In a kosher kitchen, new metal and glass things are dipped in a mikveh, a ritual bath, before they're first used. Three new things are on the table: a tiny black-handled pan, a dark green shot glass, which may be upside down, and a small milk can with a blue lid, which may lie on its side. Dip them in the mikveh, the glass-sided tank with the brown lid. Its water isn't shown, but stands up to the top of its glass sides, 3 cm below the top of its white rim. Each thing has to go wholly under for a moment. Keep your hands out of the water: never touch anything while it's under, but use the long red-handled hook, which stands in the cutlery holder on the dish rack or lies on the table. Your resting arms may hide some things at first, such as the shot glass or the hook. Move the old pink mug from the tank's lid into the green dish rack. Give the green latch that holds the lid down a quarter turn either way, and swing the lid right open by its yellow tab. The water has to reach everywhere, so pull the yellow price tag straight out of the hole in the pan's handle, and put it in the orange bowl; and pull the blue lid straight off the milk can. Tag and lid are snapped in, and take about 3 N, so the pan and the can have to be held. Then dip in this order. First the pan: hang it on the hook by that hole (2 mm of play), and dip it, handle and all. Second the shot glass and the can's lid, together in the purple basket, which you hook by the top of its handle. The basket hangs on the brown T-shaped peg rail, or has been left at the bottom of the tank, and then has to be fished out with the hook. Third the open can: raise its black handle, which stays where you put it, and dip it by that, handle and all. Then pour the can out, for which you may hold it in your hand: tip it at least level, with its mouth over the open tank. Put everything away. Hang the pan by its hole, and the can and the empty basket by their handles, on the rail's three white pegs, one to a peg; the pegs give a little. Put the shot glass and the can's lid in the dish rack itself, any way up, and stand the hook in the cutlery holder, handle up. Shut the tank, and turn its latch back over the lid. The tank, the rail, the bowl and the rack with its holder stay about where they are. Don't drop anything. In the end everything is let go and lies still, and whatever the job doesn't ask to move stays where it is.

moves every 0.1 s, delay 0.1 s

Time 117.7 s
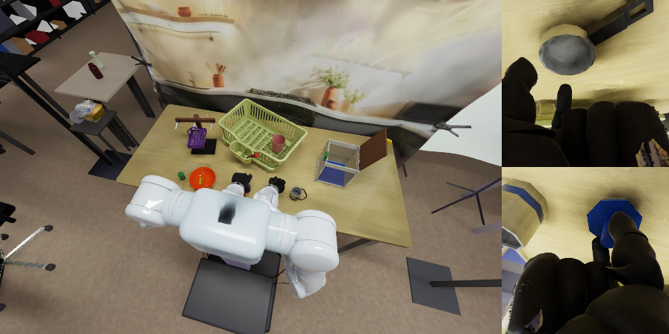C559 R531748363476594524430500428014e548699255 L494745366549587501490504599036e401695312

R498502499499500501513 L480498500500495507500
R498502499 L488498501500497505500
Re494500497 L491498501500498504500e505504480
Re494500497 L491497502501498504500e507505474
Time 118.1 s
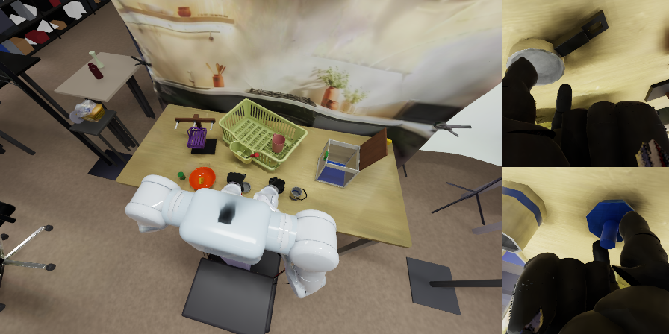C559 R531749363475594524430500428028e548699255 L486744367538593505484502599036e401696307

R500501499 L491499499500497503500
L493499500
L494498501500499502500e506503480
L493497502500499503500e510504474
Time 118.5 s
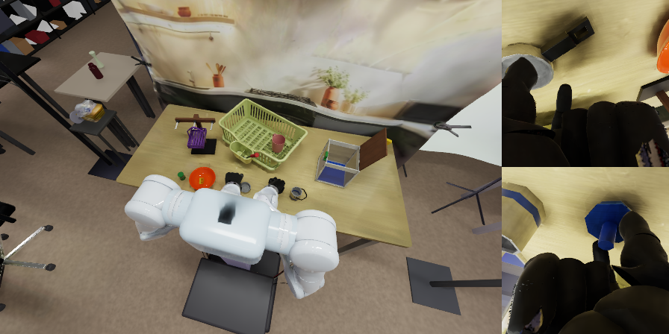C559 R531749363475594523430499428028e547699255 L482744367533594506481501598036e403697300

L494498500500498502500
L494498501501498502500
L498498501e505501489
L500498501e505501490
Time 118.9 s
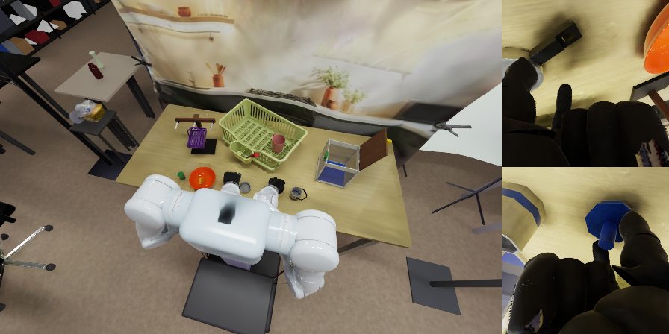C559 R531749363475594523430499428028e547700255 L480744367530595506479500598036e405698295

hold
hold
L501498501
L501498501
L501498500
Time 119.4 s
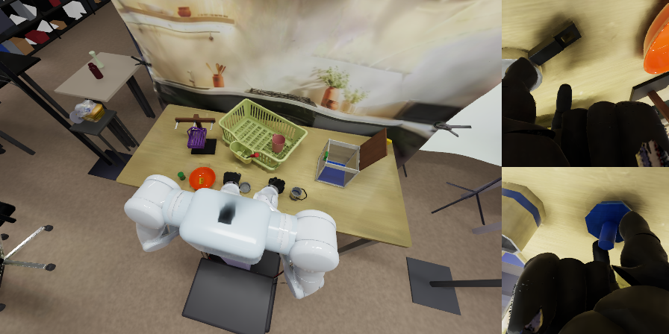C559 R531749363475594523430499428028e546700255 L480744367530595506479500598036e406698292

hold
hold
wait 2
R502492498 L498511499500503500500
R504483497 L495523498500506500500
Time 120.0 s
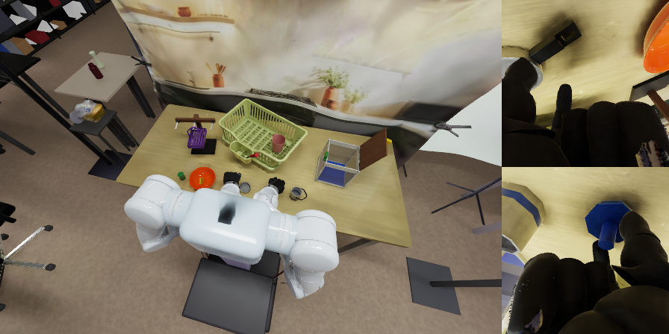C559 R531748362475594523430499428028e547699254 L481745367532595506481500598036e406698292

R504479497 L493525497499505501500e496497489
R503478498501499500500 L497520497499503501500e505500484
R500478501503497500500 L500517498
R499477503504495500500 L501515499
